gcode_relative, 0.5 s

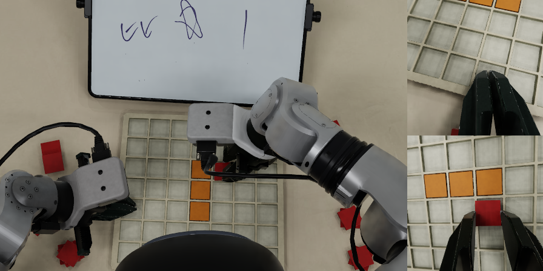R 306 -53 21, -8 39 -92, 99 -10 -13, 24. L 259 78 14, 13 -70 -70, -98 -18 0, 2. Camera -4 7 864, 39 -3 -92, -4 -100 2

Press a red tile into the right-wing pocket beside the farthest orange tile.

T1 G91 G1 X3.7 Y3.3 Z0.1 A0.0 B0.0 C0.0 S13.4
T2 G91 G1 X0.0 Y0.0 Z0.0 A0.0 B0.0 C0.0 S2.3
